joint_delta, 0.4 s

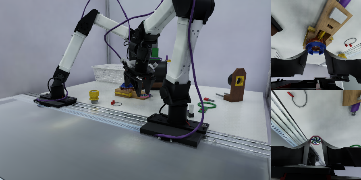R joints 58 76 48 -47 -2 -10, 119 -105 77, 10 24 -96, 93 -36 1, 45. L joints -42 118 94 -64 1 27, 285 72 71, 2 -3 -100, -93 -36 -1, 62. Camera -598 -497 284, 83 50 -23, 51 -86 0

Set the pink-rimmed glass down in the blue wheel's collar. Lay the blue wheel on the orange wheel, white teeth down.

R500500500500500500455 L498497498505494498459
